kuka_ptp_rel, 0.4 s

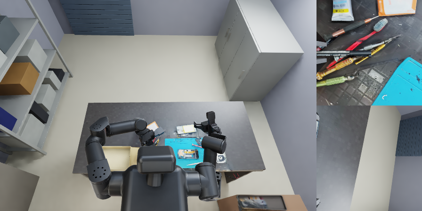R joints -1 -12 -15 -135 20 73 52, 464 -323 219, 79 23 -57, 29 -96 1, 107. L joints -71 27 -95 -96 123 69 55, 320 55 62, 1 0 -100, -82 -57 -1, 19. Camera -127 -1 1329, 54 -1 -84, 0 -100 2

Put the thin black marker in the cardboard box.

L: PTP_REL {A1 2.27, A2 -0.59, A3 -0.02, A4 1.66, A5 -4.48, A6 -0.92, A7 -2.63}
L: GRIP(14.3)
